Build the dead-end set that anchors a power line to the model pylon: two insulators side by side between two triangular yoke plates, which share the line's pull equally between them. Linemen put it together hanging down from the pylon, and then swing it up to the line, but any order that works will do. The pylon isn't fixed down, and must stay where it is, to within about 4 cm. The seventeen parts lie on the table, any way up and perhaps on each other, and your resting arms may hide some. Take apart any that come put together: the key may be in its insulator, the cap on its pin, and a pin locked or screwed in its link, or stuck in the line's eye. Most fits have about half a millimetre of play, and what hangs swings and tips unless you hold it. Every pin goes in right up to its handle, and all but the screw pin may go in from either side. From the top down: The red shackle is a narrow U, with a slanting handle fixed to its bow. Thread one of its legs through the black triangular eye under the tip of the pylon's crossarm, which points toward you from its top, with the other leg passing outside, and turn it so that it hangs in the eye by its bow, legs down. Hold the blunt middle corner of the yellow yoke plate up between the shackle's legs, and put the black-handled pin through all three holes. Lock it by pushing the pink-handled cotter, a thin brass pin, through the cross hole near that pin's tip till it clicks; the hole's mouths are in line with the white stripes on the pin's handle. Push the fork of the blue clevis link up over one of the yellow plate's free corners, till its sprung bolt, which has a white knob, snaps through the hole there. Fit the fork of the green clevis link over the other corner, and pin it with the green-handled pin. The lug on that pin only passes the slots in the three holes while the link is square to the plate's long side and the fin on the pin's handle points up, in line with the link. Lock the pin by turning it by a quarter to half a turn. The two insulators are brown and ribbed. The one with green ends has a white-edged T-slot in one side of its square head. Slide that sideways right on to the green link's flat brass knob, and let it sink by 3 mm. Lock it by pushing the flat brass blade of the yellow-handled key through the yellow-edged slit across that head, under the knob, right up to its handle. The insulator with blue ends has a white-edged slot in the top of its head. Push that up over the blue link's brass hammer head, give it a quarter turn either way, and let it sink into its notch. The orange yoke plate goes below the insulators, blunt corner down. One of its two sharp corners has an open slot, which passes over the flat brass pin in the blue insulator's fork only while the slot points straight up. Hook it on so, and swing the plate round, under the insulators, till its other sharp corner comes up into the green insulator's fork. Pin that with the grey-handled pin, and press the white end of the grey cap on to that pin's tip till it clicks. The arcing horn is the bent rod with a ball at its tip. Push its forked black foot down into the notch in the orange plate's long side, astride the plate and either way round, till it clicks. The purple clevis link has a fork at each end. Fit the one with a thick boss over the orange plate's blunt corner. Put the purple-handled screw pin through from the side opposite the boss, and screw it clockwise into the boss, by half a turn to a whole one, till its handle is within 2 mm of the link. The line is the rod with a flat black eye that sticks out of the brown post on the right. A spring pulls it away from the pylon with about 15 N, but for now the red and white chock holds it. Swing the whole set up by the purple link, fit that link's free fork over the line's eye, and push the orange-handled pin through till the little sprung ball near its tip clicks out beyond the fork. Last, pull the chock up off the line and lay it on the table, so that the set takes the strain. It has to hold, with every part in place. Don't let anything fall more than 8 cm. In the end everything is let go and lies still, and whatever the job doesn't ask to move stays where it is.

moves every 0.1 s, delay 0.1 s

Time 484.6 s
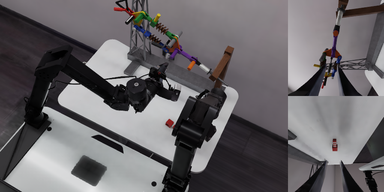C555 R537783418461587529437498422032 L520726445551500586492600505029

hold
hold
hold
hold
hold
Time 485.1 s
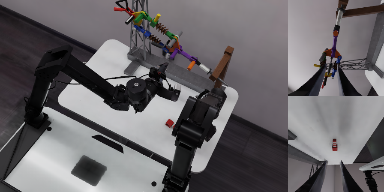C555 R537783418461587529437498422032 L520726445551500586492600505029

hold
hold
hold
hold
hold
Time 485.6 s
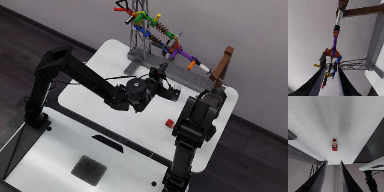C555 R537783418461587529437498422032 L520726445551500586492600505029

done
